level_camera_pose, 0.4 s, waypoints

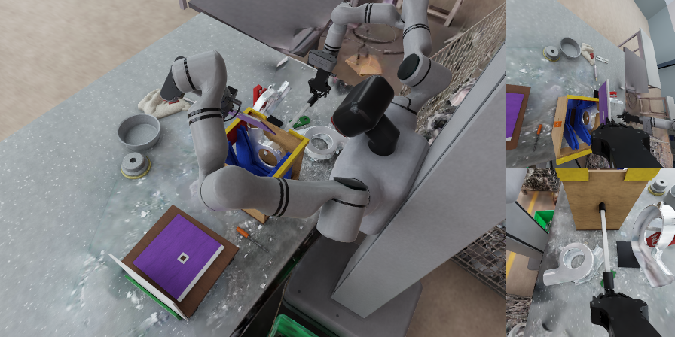R 243 948 967, -15 97 -21, -80 0 59, 6. L -61 669 643, 12 83 54, 43 -54 72, 4. Camera 1090, 0 83 56, 100 0 0
R561737492485597479420500559006 L485667411512583554543446572004

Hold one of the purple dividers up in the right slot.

L498662416500592539554467577000
